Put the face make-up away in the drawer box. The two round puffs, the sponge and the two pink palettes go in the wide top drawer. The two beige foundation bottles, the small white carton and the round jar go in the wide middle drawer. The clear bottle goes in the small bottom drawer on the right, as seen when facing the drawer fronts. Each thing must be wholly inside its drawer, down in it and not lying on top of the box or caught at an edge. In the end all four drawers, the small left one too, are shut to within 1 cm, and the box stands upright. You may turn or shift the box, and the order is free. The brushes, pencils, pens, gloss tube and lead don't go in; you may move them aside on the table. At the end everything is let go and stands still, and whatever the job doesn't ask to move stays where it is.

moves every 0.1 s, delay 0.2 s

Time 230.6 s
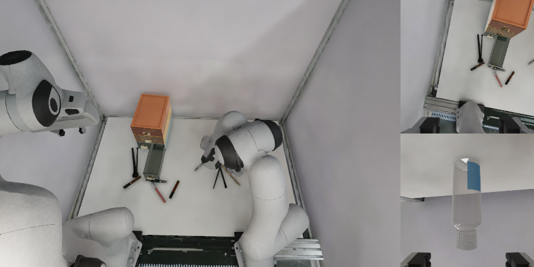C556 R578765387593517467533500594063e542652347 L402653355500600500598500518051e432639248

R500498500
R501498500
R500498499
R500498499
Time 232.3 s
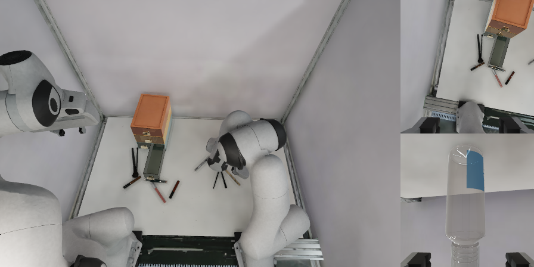C556 R587767384593517467534500594063e546651348 L402653355500600500598500518051e432639248

R508500494
R504499495
R503499496
R503499496
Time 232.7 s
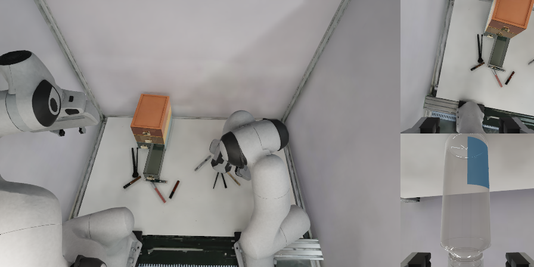C556 R590768383593517467534500594063e547651348 L402653355500600500598500518051e432639248

R502499497
R501499498
hold
hold
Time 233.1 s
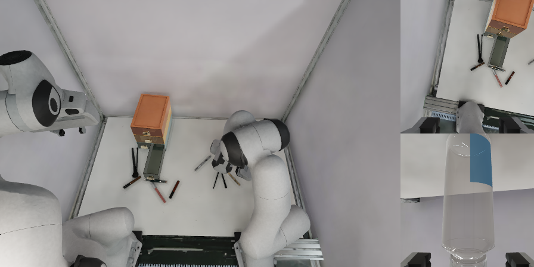C556 R591767382593518467534500594063e547650348 L402653355500600500598500518051e432639248

hold
hold
hold
R500500500500500499495
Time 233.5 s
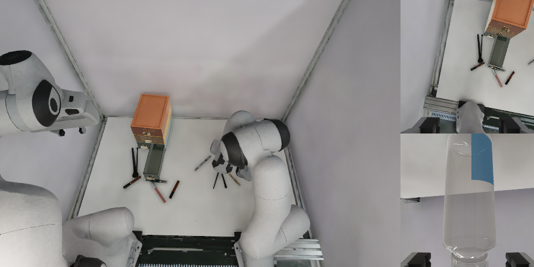C556 R590767382593518467533500594063e547650348 L402653355500600500598500518051e432639248

R501500500500500499495
R501500500500500499491
R501500500499500500491
R500500500499500500491
